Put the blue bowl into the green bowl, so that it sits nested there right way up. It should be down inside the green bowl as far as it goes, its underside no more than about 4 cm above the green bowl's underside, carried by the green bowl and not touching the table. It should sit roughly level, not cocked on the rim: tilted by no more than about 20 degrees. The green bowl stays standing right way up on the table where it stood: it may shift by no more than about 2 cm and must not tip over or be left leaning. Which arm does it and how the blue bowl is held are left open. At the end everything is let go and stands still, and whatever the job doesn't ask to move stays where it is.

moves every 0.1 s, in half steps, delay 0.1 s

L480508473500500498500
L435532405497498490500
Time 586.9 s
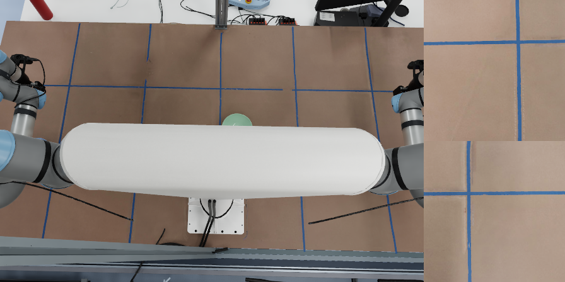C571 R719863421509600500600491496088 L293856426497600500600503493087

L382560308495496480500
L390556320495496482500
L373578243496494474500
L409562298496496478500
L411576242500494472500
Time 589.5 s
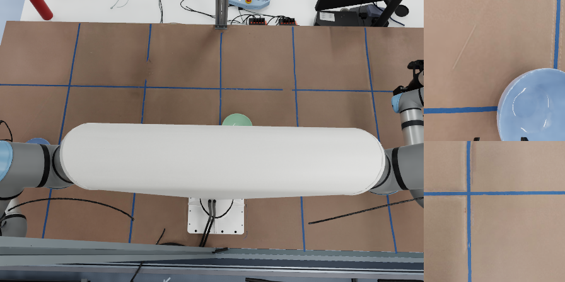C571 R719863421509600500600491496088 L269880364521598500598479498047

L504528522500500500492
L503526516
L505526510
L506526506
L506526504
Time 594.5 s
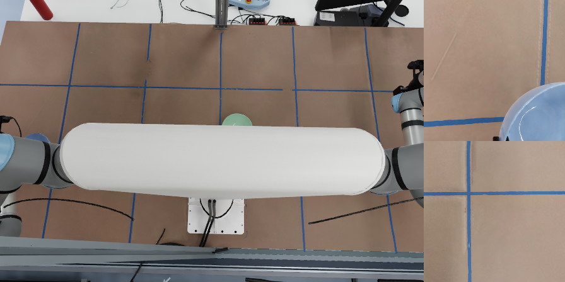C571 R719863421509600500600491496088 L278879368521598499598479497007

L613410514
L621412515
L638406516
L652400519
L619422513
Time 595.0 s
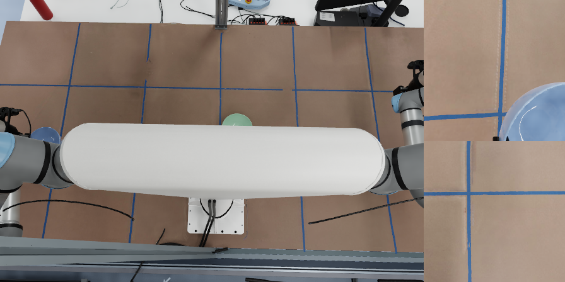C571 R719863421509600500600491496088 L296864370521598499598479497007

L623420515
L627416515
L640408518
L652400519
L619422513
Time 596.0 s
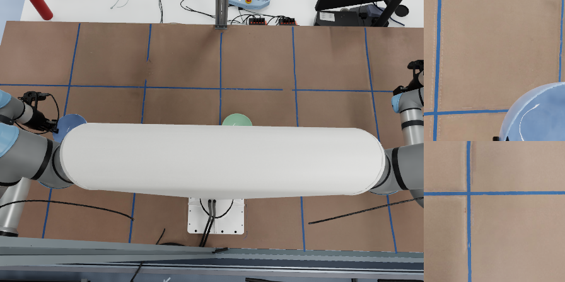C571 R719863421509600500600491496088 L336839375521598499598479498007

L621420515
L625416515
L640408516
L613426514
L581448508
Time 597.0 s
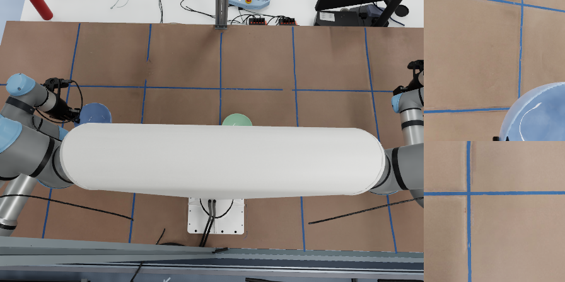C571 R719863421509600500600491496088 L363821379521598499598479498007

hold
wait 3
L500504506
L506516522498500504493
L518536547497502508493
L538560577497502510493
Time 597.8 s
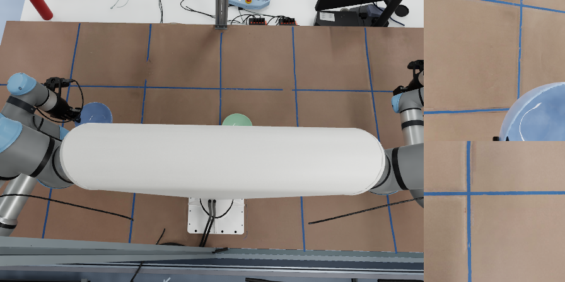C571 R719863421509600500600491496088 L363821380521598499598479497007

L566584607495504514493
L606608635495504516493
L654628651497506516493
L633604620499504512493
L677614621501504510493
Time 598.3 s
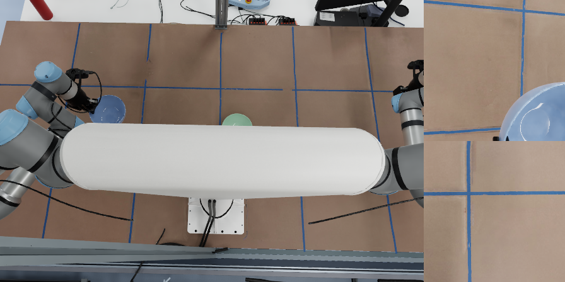C571 R719863421509600500600491496088 L374834396513599497599487496007

L727624614503504508493
L693600588502502506493
L751610580
L694580552
L754590539502502500493
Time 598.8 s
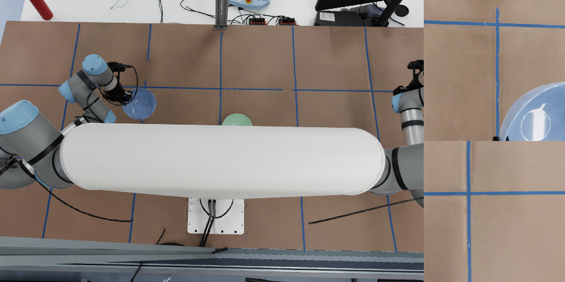C571 R719863421509600500600491496088 L403850412509600498599491494007

L696568524
L761576509504500496493
L703556501
L765560480504498494493
L705544479502498494493
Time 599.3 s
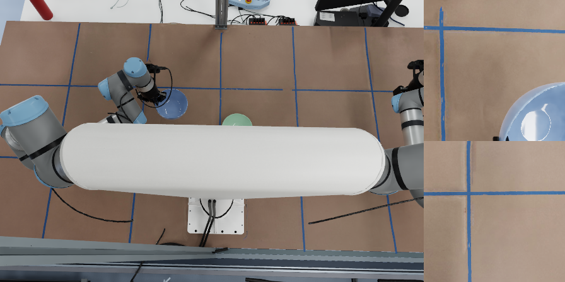C571 R719863421509600500600491496088 L440862416510599499599490493007

L760544457501496490493
L700532461501498492493
L740528440499496490493
L761520421499496488493
L712514432499496490493
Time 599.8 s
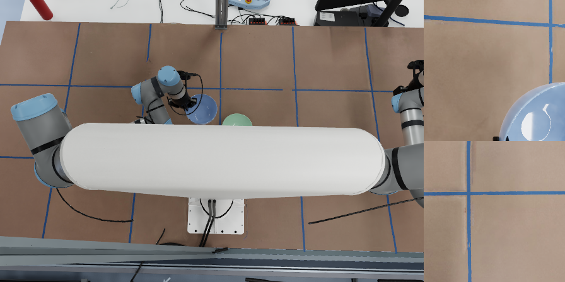C571 R719863421509600500600491496088 L471867411514599500599486494007

L715506422499494488493
L687500424499494490493
L654498434497496492493
L607496452498498494493
L566498469
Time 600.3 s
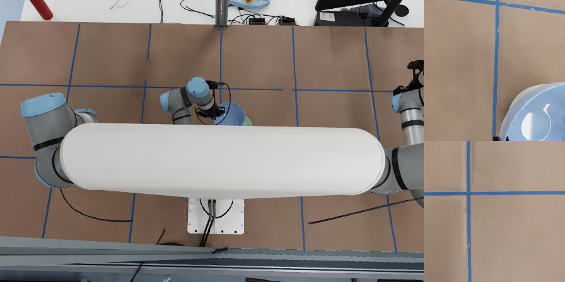C571 R719863421509600500600491496088 L502868400519598500598481497007

L535500483
L517500491
L508500495
L504500498
hold
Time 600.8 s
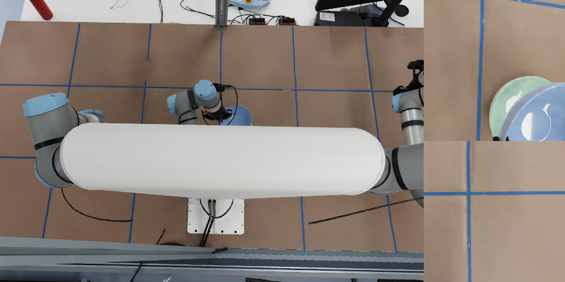C571 R719863421509600500600491496088 L508868397520598499598480497007

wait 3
L504512502
L508524503
L512534503
L514540503
L514540503
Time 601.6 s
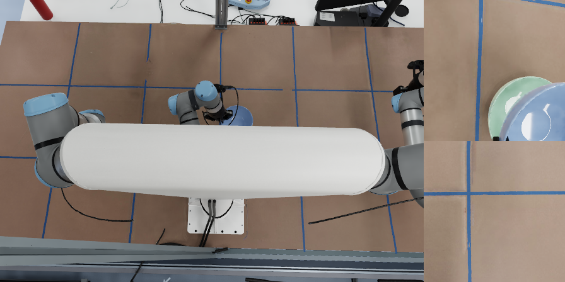C571 R719863421509600500600491496088 L509870397520598499598480497007

L514540503
L512534503
L508532503
L504530502
L502528502
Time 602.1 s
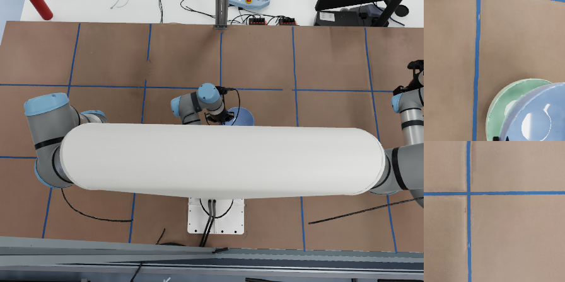C571 R719863421509600500600491496088 L511877397520598499598480497007

L500526500
L500526500
L498524500
L496524500
L496522500
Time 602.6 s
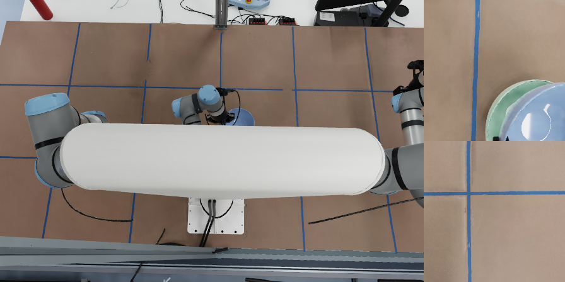C571 R719863421509600500600491496088 L512880398521598499598479497007

L496520500
L496518500
L496516500
L496514500
L496514500
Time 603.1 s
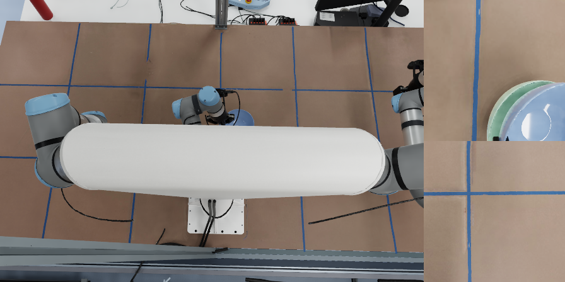C571 R719863421509600500600491496088 L511882398521598499598479497007

L496512500
L498512500
L498512500
L498512500
L496512500
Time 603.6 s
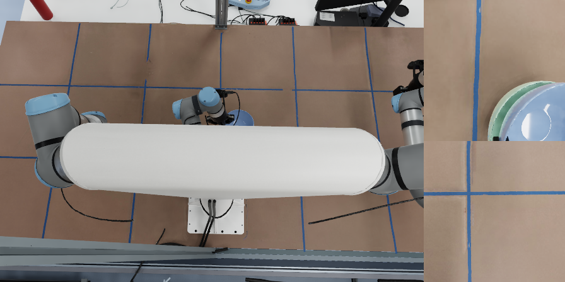C571 R719863421509600500600491496088 L511884398521598499598479497007

L496510500
L496510498
L496510498
L496512498
L496510500
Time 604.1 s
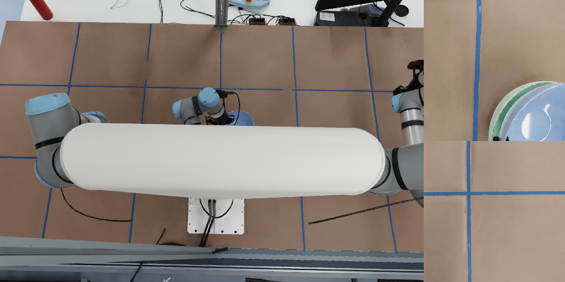C571 R719863421509600500600491496088 L511885398521598499598479497007

L496508500
L496506500
L496506500
L498504500
hold
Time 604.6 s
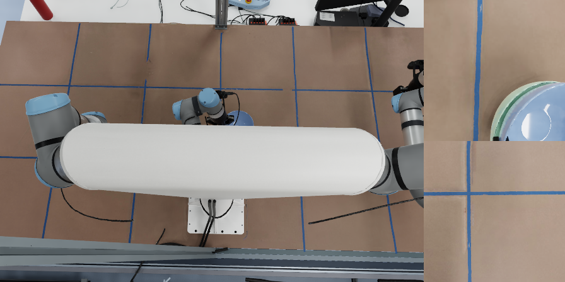C571 R719863421509600500600491496088 L511886398521598499598479497007

hold
L500500500500500500532
L500498500500500500532
L500498500500500500532
L500496500500500500532
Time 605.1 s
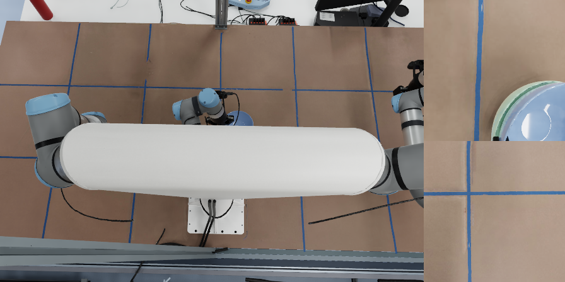C571 R719863421509600500600491496088 L511886398520598499598480497013

L500494500500500500521
L498492500500500500507
L492460501
L486430501
L476386502
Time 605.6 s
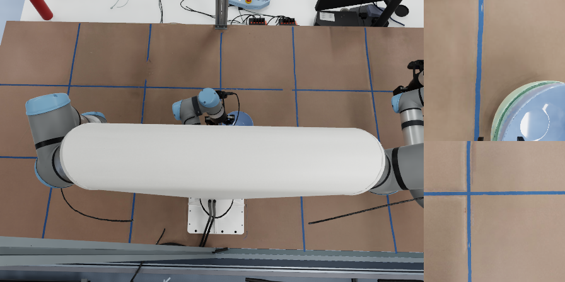C571 R719863421509600500600491496088 L511884397520598499598480497039

L468352502
L472374502
L478408502
L486444501
L494470502
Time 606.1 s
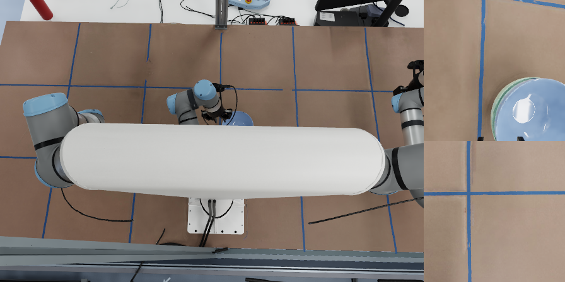C571 R719863421509600500600491496088 L507868397520598499598480497039

L498484502
L500492502
hold
hold
L502504502
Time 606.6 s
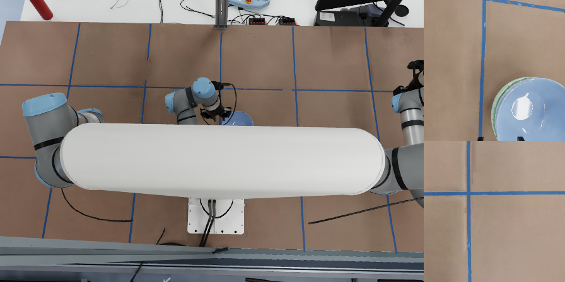C571 R719863421509600500600491496088 L506865398520598499598480497039

L502504500
L502506500
L500506500
L500504500
hold
hold
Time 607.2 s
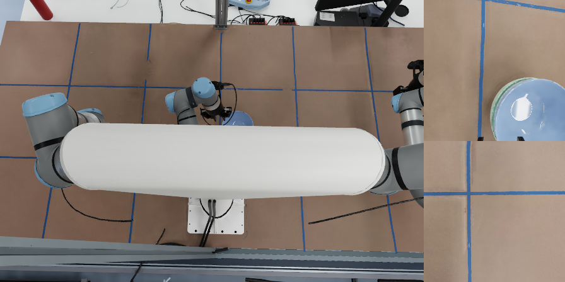C571 R719863421509600500600491496088 L507865398521598499598479497039

hold
hold
hold
hold
hold
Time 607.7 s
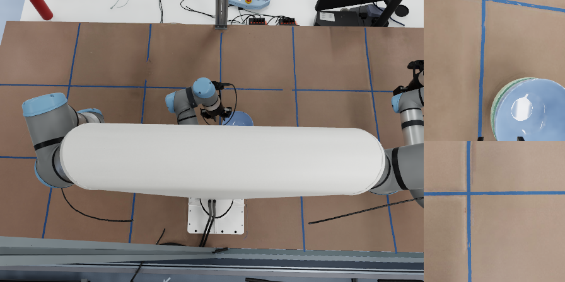C571 R719863421509600500600491496088 L507865398520598499598480497039

hold
hold
hold
hold
hold
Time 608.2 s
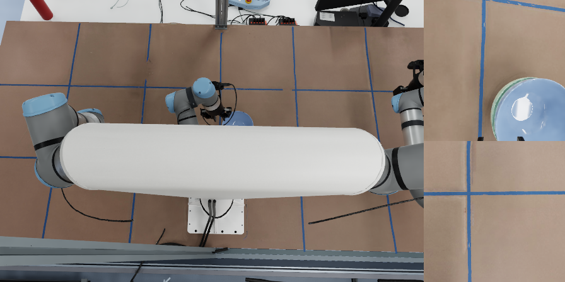C571 R719863421509600500600491496088 L507865398520598499598480497039

hold
hold
hold
hold
hold
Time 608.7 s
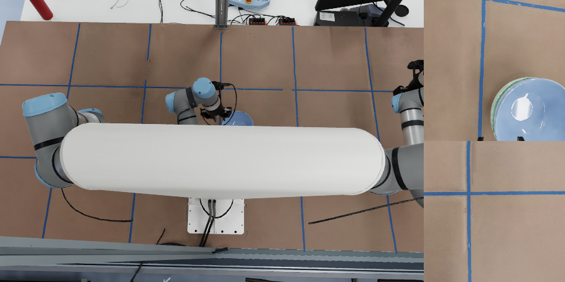C571 R719863421509600500600491496088 L507865398520598499598480497039

done
